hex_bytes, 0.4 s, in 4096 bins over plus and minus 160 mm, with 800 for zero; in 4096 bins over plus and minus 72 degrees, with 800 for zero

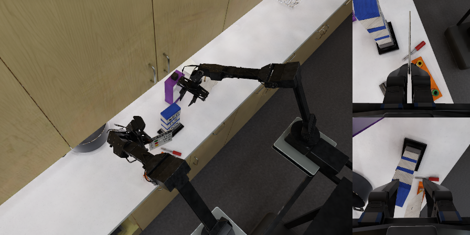R 59 1059 724, -29 95 -9, 85 21 -49, 40. L -101 1072 524, 63 71 31, 46 -2 -89, 3. Camera 1264, 1 86 51, 100 -1 0

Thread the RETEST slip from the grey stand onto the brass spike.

6FE9C47FF9B693145661594786A8F57927F8883FFC
